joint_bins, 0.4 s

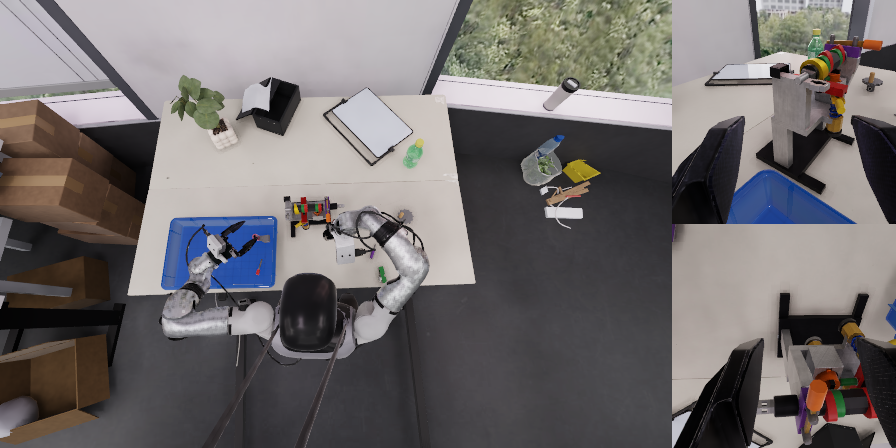R joints -133 -57 107 6 21 -54 69, 247 -47 213, 9 16 -98, -19 97 14, 51. L joints -99 113 -140 -12 -97 -52 -50, 256 215 197, 68 -73 -5, -73 -68 0, 60. Camera 19 -43 1053, 30 0 -95, 3 -100 1

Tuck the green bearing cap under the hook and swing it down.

178 33 126 53 39 117 64 159 128 128 128 128 128 128 128 183
